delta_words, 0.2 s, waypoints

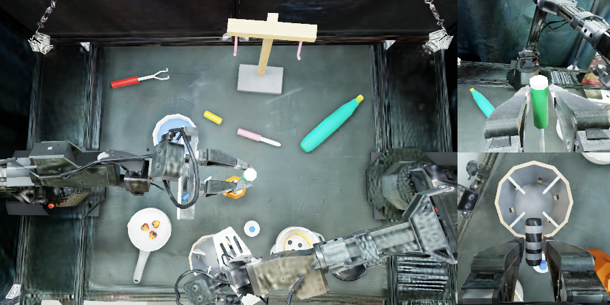R -16 692 -165, -26 96 -12, -43 0 90, 19. L 15 498 16, 99 13 -4, -2 -17 -99, 20. Camera 843, -3 99 11, 100 3 0

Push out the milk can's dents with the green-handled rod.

R left 26 down 8 near 13 tipnear 1 tipleft 1 close 19 L left 15 up 1 near 12 tipaway 5 cw 5 tipright 4 close 20
